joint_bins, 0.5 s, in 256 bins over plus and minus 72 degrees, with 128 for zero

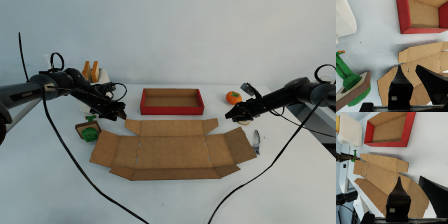R joints -13 112 -82 47 65 -45, 424 -244 108, 23 61 -76, 23 -79 -56, 47. L joints 1 106 -81 -28 54 19, 422 215 106, 26 -37 -89, -16 -93 34, 40. Camera 15 32 512, 73 -2 -68, -1 -100 2

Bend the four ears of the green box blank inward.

133 145 111 126 130 133 116 120 137 120 149 125 100 105
